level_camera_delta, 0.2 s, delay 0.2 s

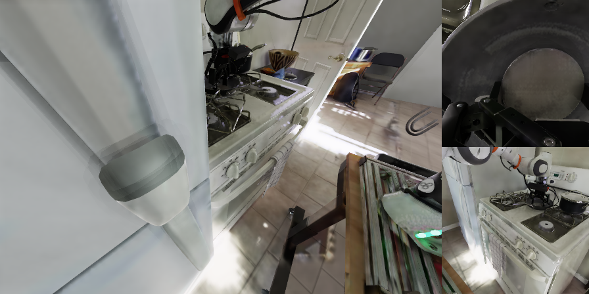R 2 266 669, 0 100 0, -49 0 -87, 88. Camera 276, 2 70 72, 100 -2 0

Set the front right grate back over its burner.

R499500500500500500500
